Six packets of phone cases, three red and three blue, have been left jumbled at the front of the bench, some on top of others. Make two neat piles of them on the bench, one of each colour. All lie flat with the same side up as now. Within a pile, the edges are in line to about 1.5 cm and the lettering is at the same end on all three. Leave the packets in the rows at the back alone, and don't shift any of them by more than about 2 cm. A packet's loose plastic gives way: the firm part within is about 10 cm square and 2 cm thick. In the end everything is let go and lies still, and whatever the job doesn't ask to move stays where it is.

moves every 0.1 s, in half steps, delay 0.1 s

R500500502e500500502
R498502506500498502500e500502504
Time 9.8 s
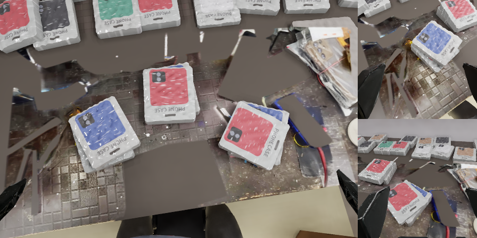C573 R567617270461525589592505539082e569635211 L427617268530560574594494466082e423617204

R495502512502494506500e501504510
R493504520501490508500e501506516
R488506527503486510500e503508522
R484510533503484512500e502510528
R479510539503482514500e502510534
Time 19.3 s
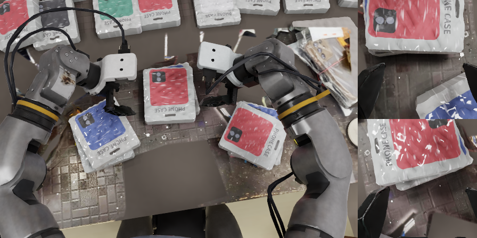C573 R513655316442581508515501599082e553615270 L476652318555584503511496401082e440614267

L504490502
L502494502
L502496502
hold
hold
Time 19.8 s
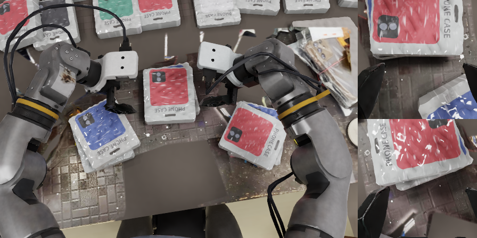C573 R513655316442581508515501599082e553615270 L477650319555583503510497401082e441614267

hold
R496510500500500500460 L500512502502500500460
R494520502500500500460 L500524502500500500460
R494528502500500500460 L498534502500500500460
R500532502500502498460 L496536500498498500460
R502536502500502498465 L496534500500498502464
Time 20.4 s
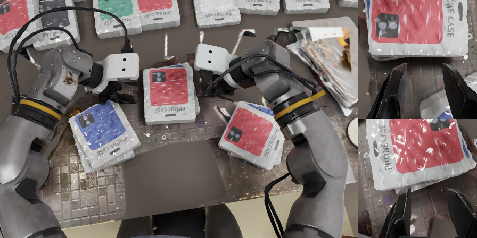C573 R512657316441580508515501599027e552616270 L477653319556583504510498401027e441615267

R500538500500500498482 L498534500498500502482
R500542500 L498536500
R502538498 L496534498
R500538498 L498534496
R498538496 L504532496
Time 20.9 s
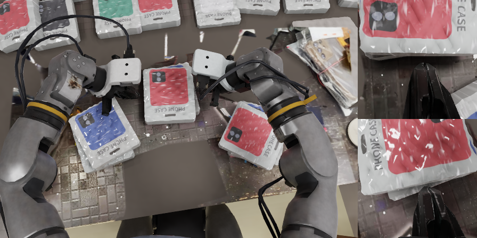C573 R510663317440580509515500599000e550619270 L477659320556583504510498401000e443618268

R492530495 L512526497
R488522493 L514518497
R482514493 L518512495
R481510491498498498500 L520510495498500500500
R487508491 L516508495
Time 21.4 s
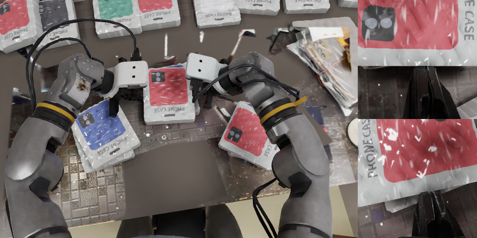C573 R507666317440580509516501599000e548620270 L480662320555583504511498401000e445619269

R485502491 L516502495500504498500
R479500491500492500500 L520498493500506496500
R479500491500492500500 L520498493
R481492491500492500500 L518490493498506498500
R483482491500492502500 L518480493498506498500
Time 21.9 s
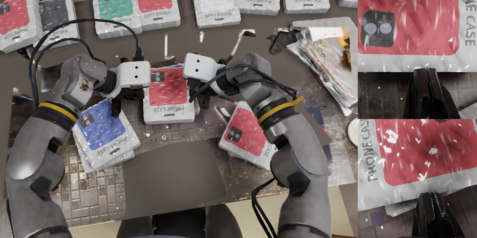C573 R507666317441580509517501599000e548620271 L481661320555583505511499401000e445619269

R481472489500492502500 L518470493498506496500
R483466489500492502500 L518466493500506496500
R481464489500492504500 L518462493500504496500
R481462489498492504500 L518460493500504494500
R481472489498492504500 L518470493498504494500
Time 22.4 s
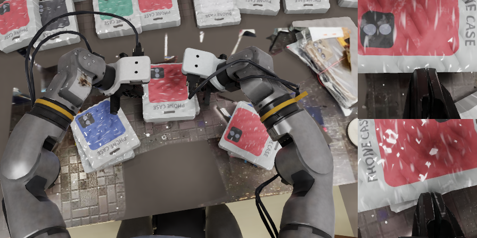C573 R507661317443581510516500599000e548618271 L481656320554584505511499401000e444617269

R483482489498494504500 L518480495500506494500e502484504
R483490489500494506500 L518490495500506494500e502488504
R481494491500494506500 L518494495500506494500
R481494491500492506500 L516496495500506494500
R481494491500494506500 L516496495500506496500
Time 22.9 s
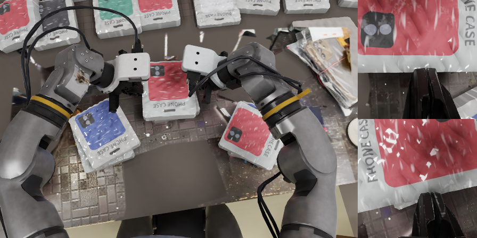C573 R507658317443582509516500599000e549616271 L481653320555584504511498401000e444614269

R481494491500494506500 L514496495500504496500
R481494491500494506500 L512496497
R484494493500494506500 L512496497
R484496495500494504500 L512498497
R484496495500494504500 L512496497
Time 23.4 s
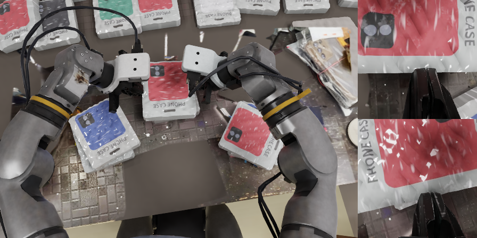C573 R507658316443582509516500599000e549616271 L482653320555583504511498401000e443614269

R484496493500494504500 L510496497
R484496493500494504500 L510496497
R484496493500494504500 L510496497
R484496493500494504500 L510496497
R484496493500494504500 L510496497
R484496493500494504500 L512496497
R484496493500494504500 L510496497
R485494485500490504500 L513494487
R487492477500486504500 L514492475500498498500
R488490469500482504500 L516492465
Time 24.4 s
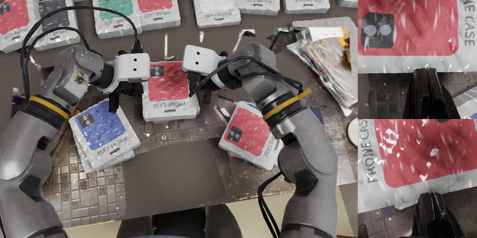C573 R507658316442581509515500599000e550616271 L482653319555583505511499401000e442614268

R488494473498484504500 L518496469498498496500
R490494473498484504500 L518496471498498496500
R490494471500484504500 L516494469500496496500
R488492467500482504500 L516494463500496498500
R488492465500480504500 L517494461500494498500
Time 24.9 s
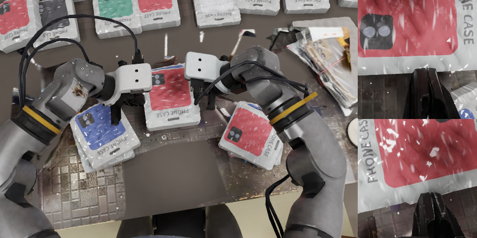C573 R508657312442581504507500600000e553617270 L482652313555583507516498401000e437613265

R490494467498482504500 L516494463500494496500
R490494467498480504500 L516494463500494496500
R490494465498480504500 L516494465500496496500
R490496465500480504500 L516496463500496496500
R490498463500480504500 L514498463500494496500
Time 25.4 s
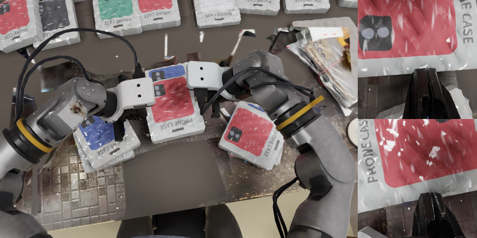C573 R509656306442581498497501600000e556617268 L484651305554583511523498403000e432613261

R490498463498480504500 L514496463500494498500
R490498463498480504500 L514496465500494498500
R490498463498480504500 L512498467502494498500
R490500463498480504500 L512498467502494496500
R490500469498484504500 L512496475
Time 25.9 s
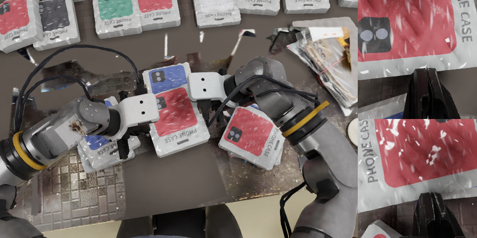C573 R510656302442581493488500599000e559617267 L485651298553584514528498404000e430614258

R490502467498484504500e510492497 L512498475502496496500
R490504465498484504500e510490497 L512500473502494496500
R489508461496480502500 L512502469502492496500
R488508463498480504500 L512500471502492496500
R490506463498480504500 L512500471502492496500
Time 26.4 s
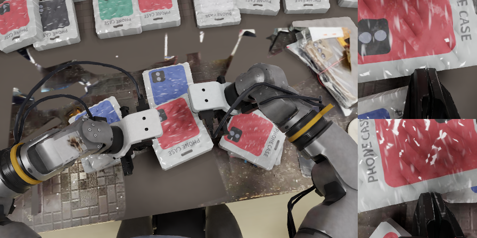C573 R510656296443581487479500598000e561616265 L486652290552584517534499406000e428616255

R493506461498482504500 L514500471502492496500
R493508461496482502500 L512502471502492496500
R495510460496482502500 L512504473502490496500
R495512460496480502500 L514504473502490494500
R495512460496480502500 L514504473502490494500
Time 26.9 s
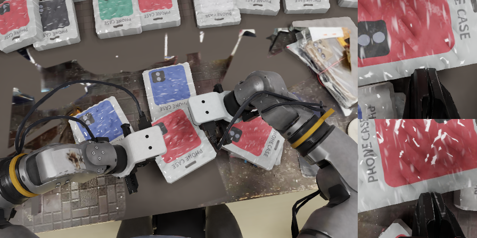C573 R510657291444581482470500595000e563616264 L487653283550584521539499408000e428618254

R495512462496480502500 L512504475502490496500
R494522468498484502500 L511512485502490496500
R496532474498488502500e502504496 L511522493500492494500
R495540478498492502500e500506498 L510530499500494494500
R495540480496494502500 L508530505504494494500
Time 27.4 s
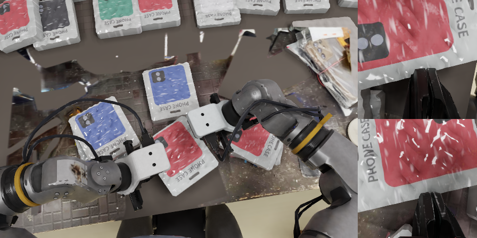C573 R510661287445581478462499592000e564617263 L488658277550584520541498409000e427621252

R495540482494494502500 L508528507506494494500
R495540482494494502500 L508526507506494496500
R495540484496494502500 L505528508506494496500
R495540484496494502500 L507528511506496496500
R499534488496496500500 L503524510504496496500
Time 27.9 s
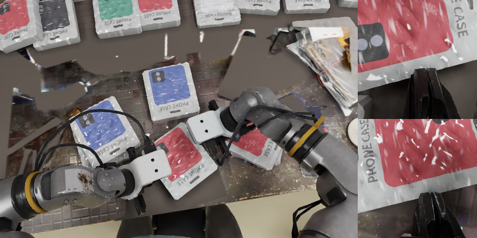C573 R510668286445580477461500592000e563619263 L489665276550584521543498410000e427625250

R503528492 L499516508
R512518497498498498500 L492510499502496498500
R520514501498500496500 L484506493500498500500
R520512499 L487504491
R526504504496504494500 L483496491
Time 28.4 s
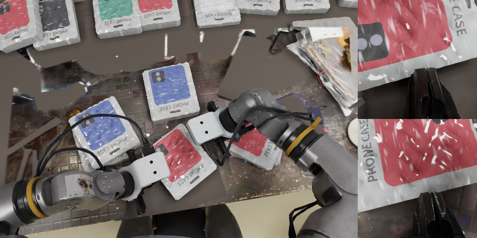C573 R511669287445580476459499591000e562620263 L488666275552583522543497410000e426625247

R530496508498504494500 L477490488
R531486512498504496500 L473486484
R525490512500506496500 L479494485496498506500
R521484511500506496500 L483492487496498506500
R517478511500506496500 L483488491496498506500
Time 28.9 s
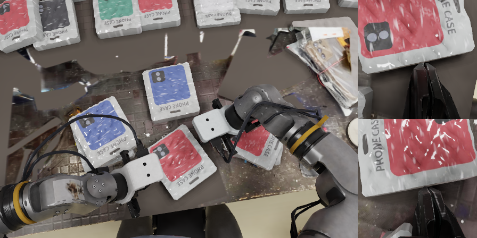C573 R514667288446580475458500591000e563618263 L487661274553582524543498410000e424621246

R517472509498506498500 L481482489496498506500
R517470509498506498500 L481482489496498506500
R517470509498506498500 L481480489496498506500
R515478509500506498500 L481490491496498506500
R514492507500506498500e506482498 L482502493496496506500
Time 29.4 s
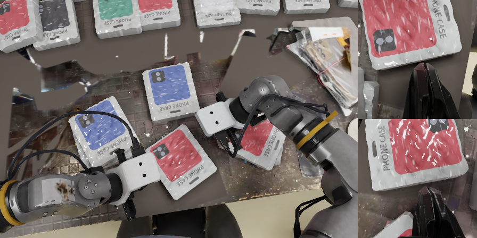C573 R515660289446580475458500591000e564615263 L485654273553581524543499409000e423617246

R514500505500506496500e506486498 L484512495496496506500
R514508503498506496500 L486514495495496508500
R514514499496506494500 L486514497495496508500
R516512501496506494500 L486514495495496508500
R514510501498506496500 L486512497496498506500
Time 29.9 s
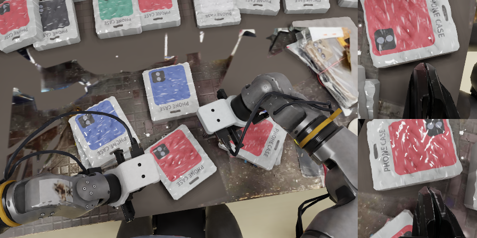C573 R515659289445580475458500591000e565614263 L485654273552582524543499410000e423616245

R510506503 L492508497
R506504502 L494506500
L496502504
hold
hold
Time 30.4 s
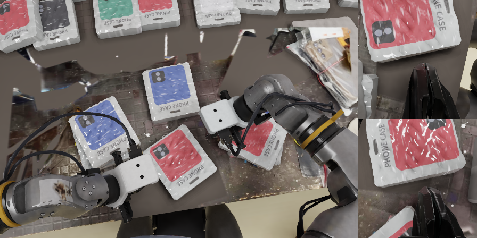C573 R516660289446581476460501592000e565614263 L484655272550584522543498410000e422616245

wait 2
L502498502502498498500e500502498
L503496510502498494500e498504496
L505490522503494488500e499510490
L504484534505492484500e497514486
L499478548507490480500e497518482
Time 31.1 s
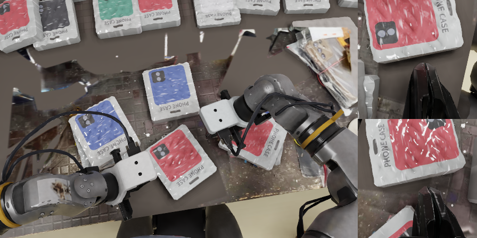C573 R516660289446581476460501592000e565614263 L483655275553581524546496411000e422617243

L494472556510488477500e495520478
L482470563512486477500e496522472
L468468566515484479500e496520468
L449468567517484483500e496520464
L434470562517482489500e497516460
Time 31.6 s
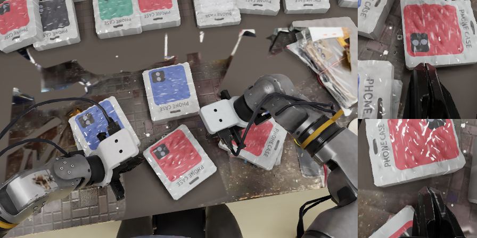C573 R516660289446581476460501592000e565614263 L478652284561573531553491416000e421621237

L418472555516482493500e497514460
L407476542512482499500e497510456
L400482529510482503500e497506456
L397484517508482507500e499502458
L399488505505482508500e499500458
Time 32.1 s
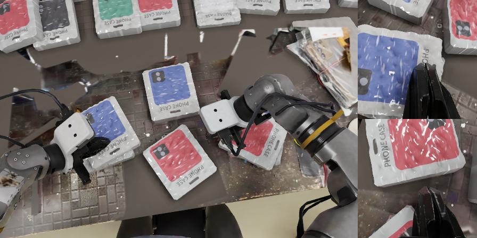C573 R516660289446581476460501592000e565614263 L459651290558570542564492424000e420624227

L408488498505484510500e500498464
L422490493503488510500e500498470
L440488494501492510500e501498478
L460490495502494506500e501498488
L480494499e501498492
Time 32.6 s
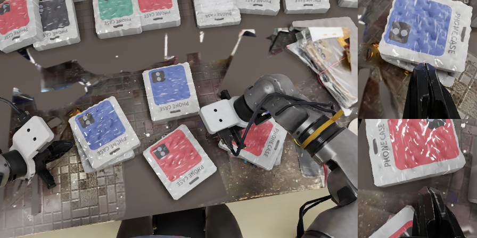C573 R516660289446581476460501592000e565614263 L441650288549574547572496431000e420623220

L492496499
L498494502
L500494502
L500496500
hold
hold
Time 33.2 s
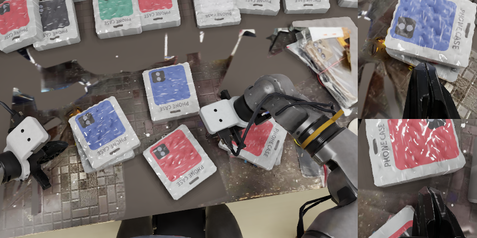C573 R516660289446581476460501592000e565614263 L440649288548574547573497432000e420623219

hold
hold
hold
R486498505500504504500e494502506
R451492521501514512500e481512513
R403484540502528526500e462522524
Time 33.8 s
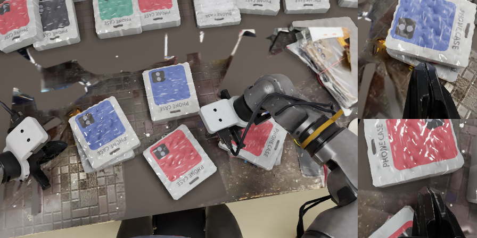C573 R514661290444580478463500593000e563615264 L440649288548574548573497431000e420623219

R364470555502540536500e446530530
R354462562499550540500e434530532
R358460557494552536500e428528527
R377464544488548529500e430524521
R404472530487540521500e441518514
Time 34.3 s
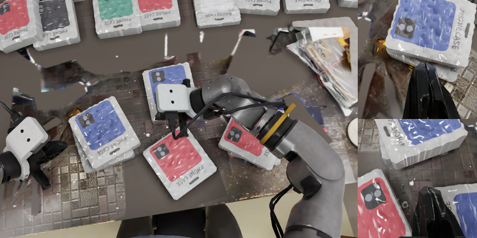C573 R483657300423564498495497600000e552621269 L440649288548574548573497431000e420623219

R441480518491526511500e461510507
R471482508496512506500e482502505
R486484505500504504500
R490484501
R488484499
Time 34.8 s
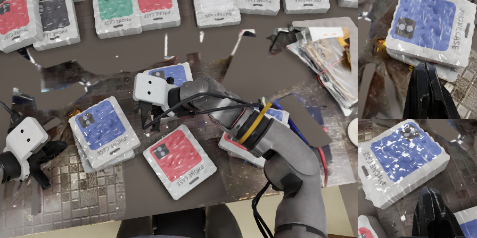C573 R476656302421561505508501600000e545623270 L440649288548574548573497431000e420623219

R488484497
R488484497
R490486497
R494490498
R496496498
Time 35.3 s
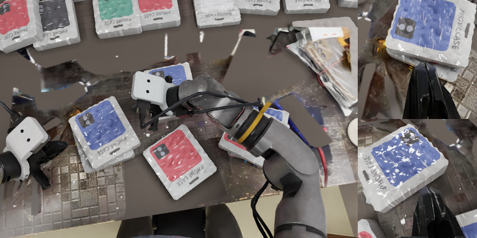C573 R475654302420560505507501600000e545623270 L440649288548574548573497431000e420623219

hold
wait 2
R500512500 L500510502
R498524500 L500520504
R500536502 L500530504500502500500
R504542502500504498500 L498530506
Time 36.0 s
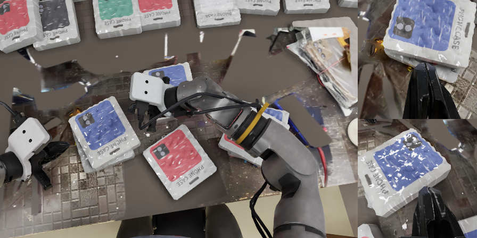C573 R474655302418558505507502600000e544624270 L440652288549573547572497431000e421624219

R504546500 L500532506
R502544496 L500534504
R502544496500500494500 L500536504
R504542496500500494500 L500532504
R502542496500500494500 L504530506
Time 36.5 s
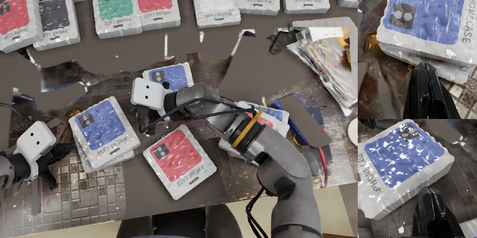C573 R473661302418557506509502600000e543627269 L440658289549573547572497430000e421627219

R500542494500500494500 L506528506
R493536487500498494500 L511520509
R489528485500498494500 L517512511
R485520481 L521506511
R487516479498496496500 L522504507498502500500
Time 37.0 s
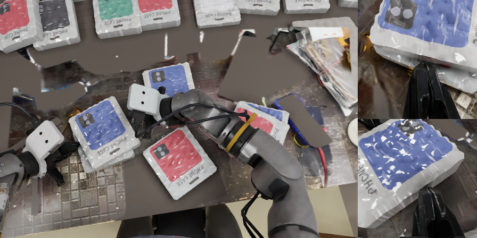C573 R471665301418557507509501600000e541629268 L442661291549573548572498431000e422629221

R491514481 L516502503
R491512481498494498500 L512498503500504498500
R489508479498494498500 L514494503
R491508479498494498500 L512494503
R491500481498494498500 L512486503
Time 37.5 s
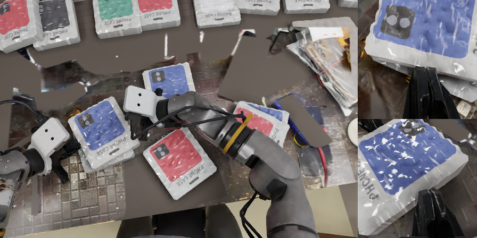C573 R469665300419558507510501600000e540629268 L444662292548574547572498431000e422629222

R491490481498494498500 L512476503
R493480482498494500500 L510466503
R493470484498494502500 L510458505504504496500
R493466484498494502500 L510454505504504496500
R491464485498494502500 L510454505504504496500
